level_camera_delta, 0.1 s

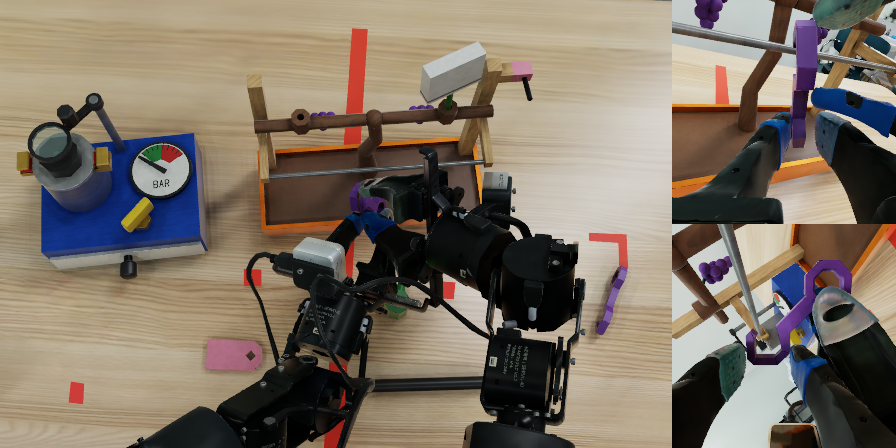R 30 757 285, -68 49 54, 10 80 -59, 27. L 41 804 291, 35 2 94, 89 -32 -33, 16. Camera 910, 0 94 33, 100 0 0

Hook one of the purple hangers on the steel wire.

R500500500500500500473 L500503499500500500484
